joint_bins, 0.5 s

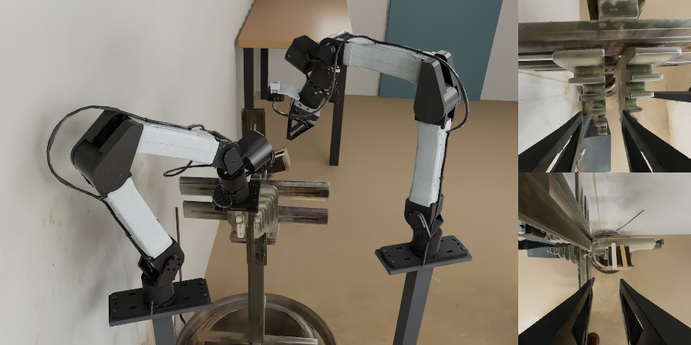R joints 37 93 95 -69 -12 -31, 272 -60 1186, 17 39 -90, 94 -35 3, 39. L joints -65 69 42 -41 -18 -40, 158 97 1051, 44 -20 -87, -36 -93 3, 52. Camera -839 306 1763, 83 -21 -51, -25 -97 0

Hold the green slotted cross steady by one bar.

150 137 163 117 134 152 104 134 136 122 145 131 134 134
